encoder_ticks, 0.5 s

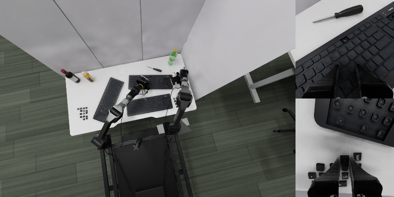R joints -21 129 -93 -4 60 -114, 400 -467 26, -3 -1 -100, 99 10 -3, 15. L joints -48 149 -123 4 24 -1, 457 -166 25, 47 -48 -75, -72 -70 0, 31. Camera 49 -102 1230, 20 -4 -98, -19 -98 0
1812,3510,987,2004,2729,749,15,1507,3745,645,2089,2325,2034,31

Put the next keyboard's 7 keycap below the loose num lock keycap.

1811,3522,989,2002,2714,751,11,1507,3752,647,2093,2332,2032,31
